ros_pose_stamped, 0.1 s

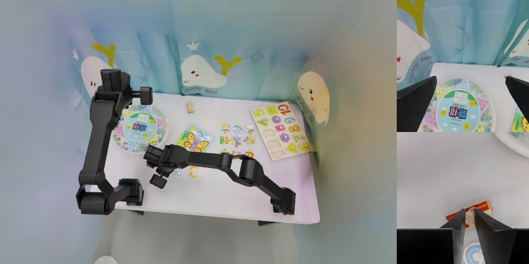R 130 200 32, 12 31 -94, 93 -37 0, 8. L 351 316 299, 78 3 -62, 2 -100 -1, 86. Camera -149 42 953, 46 1 -89, 5 -100 1
right_pose: {position: {x: 0.1300, y: 0.2003, z: 0.0320}, orientation: {x: -0.814, y: -0.555, z: -0.139, w: 0.096}}
right_gripper: {position: 0.0083}
left_pose: {position: {x: 0.3507, y: 0.3157, z: 0.2994}, orientation: {x: -0.900, y: -0.008, z: -0.436, w: 0.010}}
left_gripper: {position: 0.0860}

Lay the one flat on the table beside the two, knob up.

right_pose: {position: {x: 0.1301, y: 0.2004, z: 0.0249}, orientation: {x: -0.814, y: -0.556, z: -0.140, w: 0.098}}
right_gripper: {position: 0.0000}
left_pose: {position: {x: 0.3507, y: 0.3157, z: 0.2995}, orientation: {x: -0.900, y: -0.008, z: -0.436, w: 0.010}}
